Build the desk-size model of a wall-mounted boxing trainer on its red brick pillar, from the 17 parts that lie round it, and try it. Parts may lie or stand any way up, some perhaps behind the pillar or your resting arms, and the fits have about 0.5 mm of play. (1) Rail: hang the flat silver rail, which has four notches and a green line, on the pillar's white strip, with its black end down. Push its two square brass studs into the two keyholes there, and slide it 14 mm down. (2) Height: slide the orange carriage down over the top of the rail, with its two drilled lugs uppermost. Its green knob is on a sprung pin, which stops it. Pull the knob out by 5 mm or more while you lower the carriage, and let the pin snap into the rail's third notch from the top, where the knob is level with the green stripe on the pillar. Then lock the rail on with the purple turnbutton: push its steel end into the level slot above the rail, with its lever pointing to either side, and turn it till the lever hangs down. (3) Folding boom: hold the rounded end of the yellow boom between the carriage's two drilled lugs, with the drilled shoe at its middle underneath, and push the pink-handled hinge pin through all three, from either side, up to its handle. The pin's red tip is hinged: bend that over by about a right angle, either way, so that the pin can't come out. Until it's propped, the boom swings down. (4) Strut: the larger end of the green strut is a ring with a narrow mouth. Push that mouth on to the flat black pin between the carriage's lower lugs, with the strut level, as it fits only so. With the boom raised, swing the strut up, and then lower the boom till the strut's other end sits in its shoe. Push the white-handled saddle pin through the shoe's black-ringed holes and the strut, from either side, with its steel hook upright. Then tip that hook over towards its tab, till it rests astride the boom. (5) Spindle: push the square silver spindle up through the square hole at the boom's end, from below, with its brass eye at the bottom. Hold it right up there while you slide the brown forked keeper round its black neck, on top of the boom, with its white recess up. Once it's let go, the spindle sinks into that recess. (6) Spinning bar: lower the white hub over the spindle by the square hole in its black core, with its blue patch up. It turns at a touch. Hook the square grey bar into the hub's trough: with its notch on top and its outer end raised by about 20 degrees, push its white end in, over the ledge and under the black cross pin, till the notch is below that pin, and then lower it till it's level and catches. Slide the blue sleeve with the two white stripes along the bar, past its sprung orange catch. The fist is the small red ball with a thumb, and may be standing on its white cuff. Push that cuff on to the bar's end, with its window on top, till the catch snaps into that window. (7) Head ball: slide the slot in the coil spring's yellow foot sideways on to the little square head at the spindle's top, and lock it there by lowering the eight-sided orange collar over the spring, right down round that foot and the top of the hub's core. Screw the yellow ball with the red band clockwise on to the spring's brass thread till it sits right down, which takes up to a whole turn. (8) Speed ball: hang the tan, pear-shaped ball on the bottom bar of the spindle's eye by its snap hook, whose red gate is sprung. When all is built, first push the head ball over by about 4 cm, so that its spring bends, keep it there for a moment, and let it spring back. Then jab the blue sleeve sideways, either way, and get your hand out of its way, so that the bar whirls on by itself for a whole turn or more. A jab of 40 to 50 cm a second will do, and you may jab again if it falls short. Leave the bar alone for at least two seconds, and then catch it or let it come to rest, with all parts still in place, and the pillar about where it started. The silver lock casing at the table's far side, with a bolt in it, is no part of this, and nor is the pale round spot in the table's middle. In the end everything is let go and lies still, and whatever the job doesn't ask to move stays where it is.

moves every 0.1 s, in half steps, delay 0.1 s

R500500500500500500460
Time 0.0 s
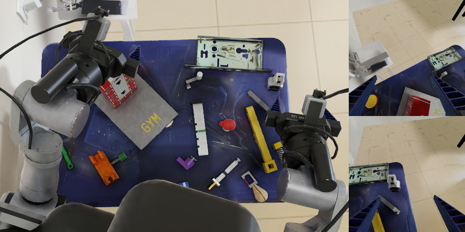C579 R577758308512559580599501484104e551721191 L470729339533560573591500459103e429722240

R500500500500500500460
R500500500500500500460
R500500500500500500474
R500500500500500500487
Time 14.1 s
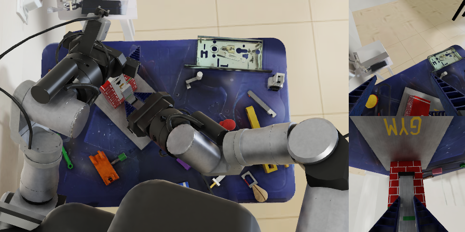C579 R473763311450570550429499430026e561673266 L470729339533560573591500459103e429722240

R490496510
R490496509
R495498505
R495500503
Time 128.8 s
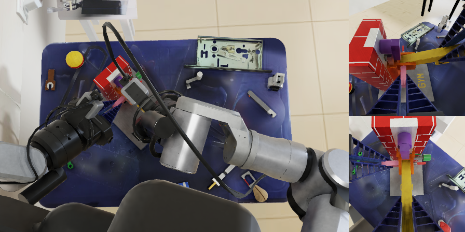C579 R486747298466588533570500571018e567691255 L469750306560552561571500430010e379666267

L500500500
hold
hold
hold
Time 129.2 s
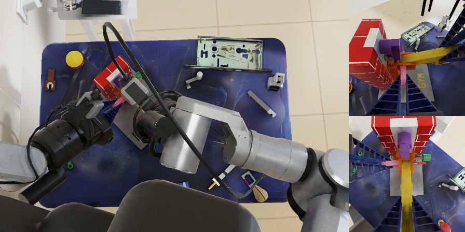C579 R486747298466588533570500571018e567691255 L469750306560552561571500430010e380666267

L500500500500500500518
L500500500500500500518
L500500500500500500513
hold
hold
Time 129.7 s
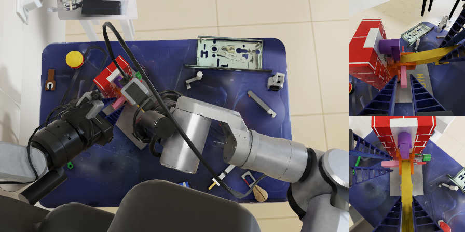C579 R486747298466588533570500571018e567691255 L470750306560552561571500430026e379666266

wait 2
L495496495
L490492490
L471482474496498501500
L456476459492496500500
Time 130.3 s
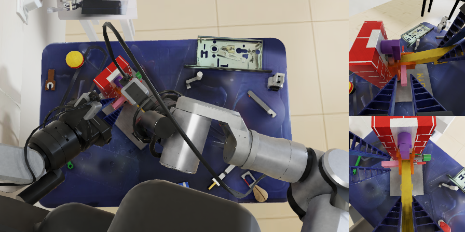C579 R486747298466588533570500571018e567691255 L468748305560552561571500430026e379664266

L471486470492498500500
L478510483482494500500
L472520486471488498500
L469520489469486499500
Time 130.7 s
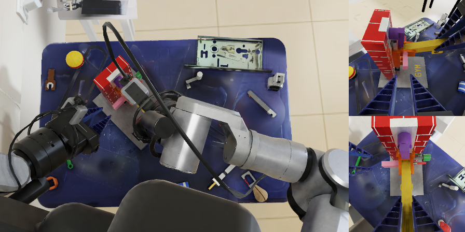C579 R486747298466588533570500571018e567691255 L461748299557559557575491434026e376656263

L471520490467486501500
L472520492469484501500
L474518494471484500500
L469522491470482503500
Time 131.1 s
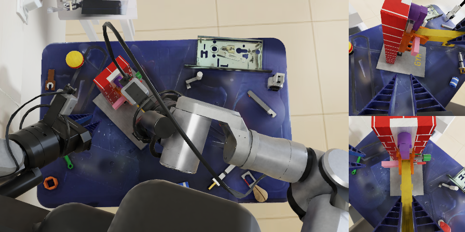C579 R486747298466588533570500571018e567691255 L455753296551572547582476448026e377650263

L470522493470482503500
L469522491470482503500
L468522493472480504500
L470522493473480506500
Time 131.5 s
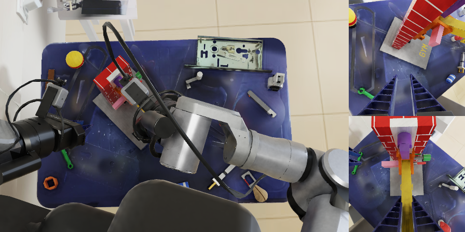C579 R486747298466588533570500571018e567691255 L449758294543583536589468467026e377647264

L469522491473480506500
L470522493475478506500
L470522493475478508500
L469522491475476508500
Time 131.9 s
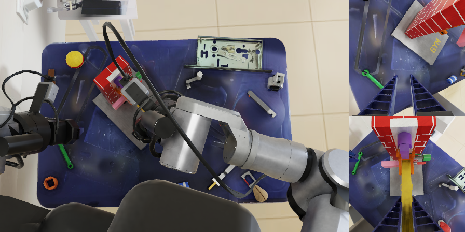C579 R486747298466588533570500571018e567691255 L442763291534591524594467489026e378646266

L470524493476476510500
L469524491476476512500
L470522493476476512500
L467524491476476512500
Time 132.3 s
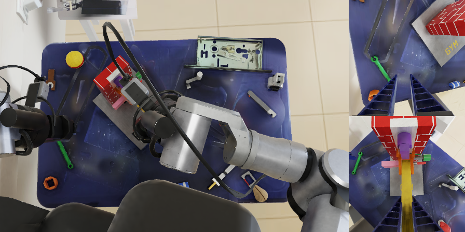C579 R486747298466588533570500571018e567691255 L436768289524596511596474512026e380647269

L468524493478476513500
L481514496490486509500
L485512495491488506500
L481514490486484509500
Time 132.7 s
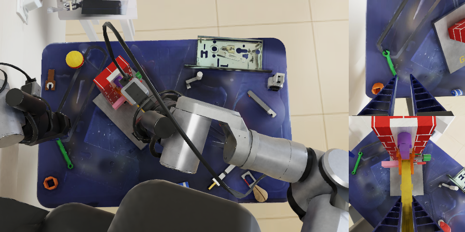C579 R486747298466588533570500571018e567691255 L431772287516599502594484529026e382650272

L480514494488486509500
L489508498493492506500e498514498
L489508498495494505500e498514498
L491508496493492504500
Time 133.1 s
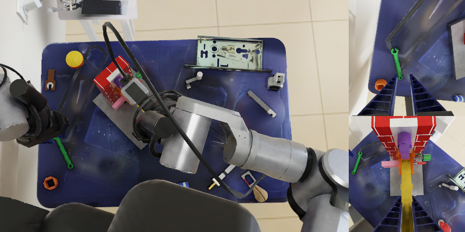C579 R486747298466588533570500571018e567691255 L428774286511599495592492538026e383652273

L488508494493492506500
L489508496495492505500
L490508494493492506500
L488508494493492506500
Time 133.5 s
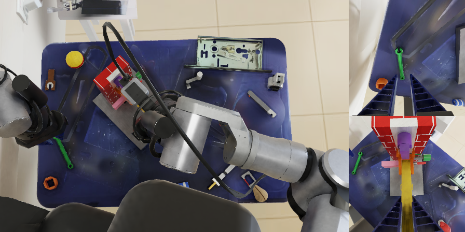C579 R486747298466588533570500571018e567691255 L426776285508599491590497544026e383654274

L493504497497496503500
L496502499
hold
hold
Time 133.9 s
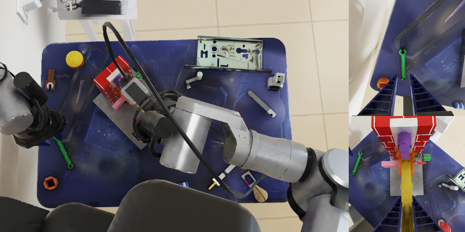C579 R486747298466588533570500571018e567691255 L425776285506599489589499546026e384655275

hold
L499516496
L501530494
L500538492
L499536494
L499530494498498502500
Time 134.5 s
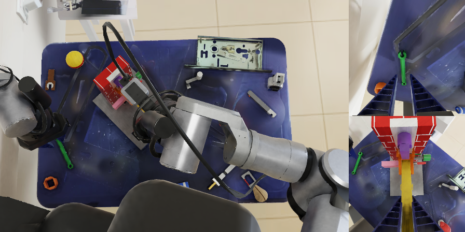C579 R486747298466588533570500571018e567691255 L425782285506599489589499546026e385659276

L499522496
L499512496
L497512497
L500514498
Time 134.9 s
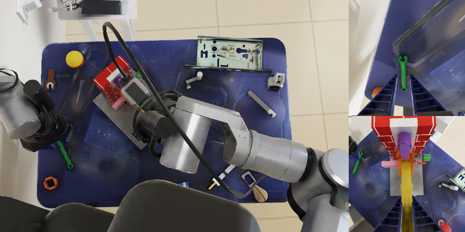C579 R486747298466588533570500571018e567691255 L425786284505599489588501547026e386663277

L499514496
L500512498
L499512496
L500512498
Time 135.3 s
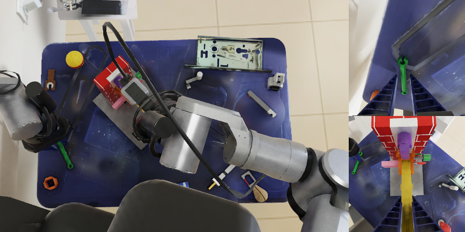C579 R486747298466588533570500571018e567691255 L425789284505599489588501547026e387664277

L499508496
L500504498
hold
hold
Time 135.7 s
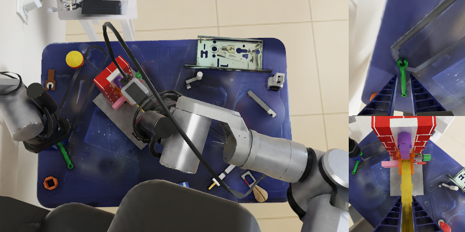C579 R486747298466588533570500571018e567691255 L425790284505599489588501547026e387665278

hold
L500500498500500500474
L500500498500500500474
L500500498500500500488
L500500500500500500492
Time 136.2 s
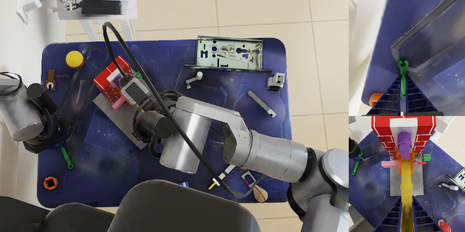C579 R486747298466588533570500571018e567691255 L425790283505599489588501547009e387666278

L500500500500500500492
L498500500500500500492
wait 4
L498486500
L500470500
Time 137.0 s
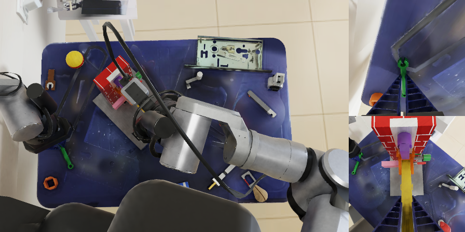C579 R486747298466588533570500571018e567691255 L425790283505599489588501547009e387665277

L511456504504496489492
L523448509506492480492
L527462510508488473492
L538478512511486467492
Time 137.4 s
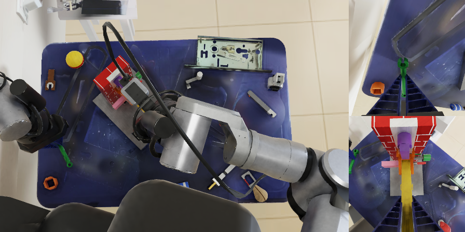C579 R486747298466588533570500571018e567691255 L427781284516598492586491551009e383658274

L541482509511484467492
L548480512511484469492
L558480513514484470492
L565482514516484470492
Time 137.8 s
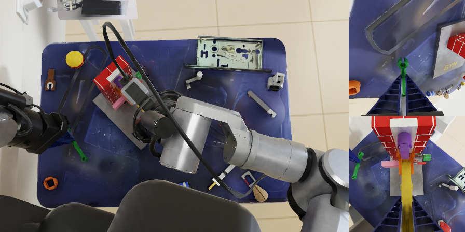C579 R486747298466588533570500571018e567691255 L437777287539592504574466558009e380655269

L540488505508492482492
L542490505509492486492
L565484514515490478492
L561486505512494481492
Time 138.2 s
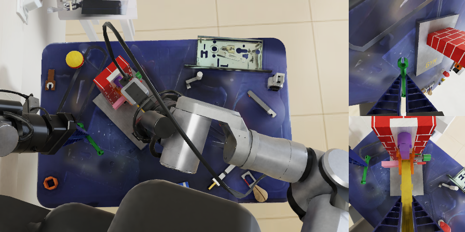C579 R486747298466588533570500571018e567691255 L447774290552584516563450560009e379658267

L559488507514494482492
L568486511518492480492
L563488504514494482492
L561488507519496483492
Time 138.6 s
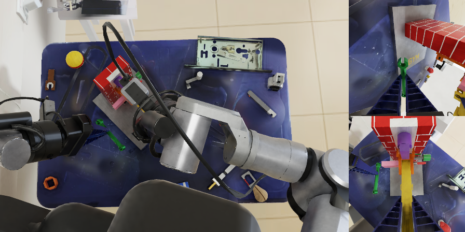C579 R486747298466588533570500571018e567691255 L460771292562573529551435556009e380664268

L568486511524496478492
L550490505515498484492
L541494509517496484492
L553488517528496477492e511566477
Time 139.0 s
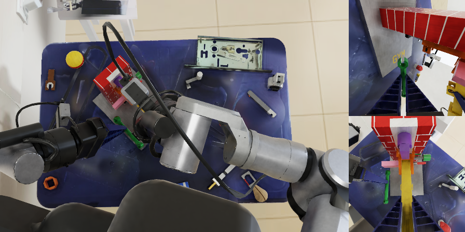C579 R486747298466588533570500571018e567691255 L471769294569560540541421546009e382673267

L534496507515498486492
L523496511515496486492
L534490515526496480492
L524498507517498486492
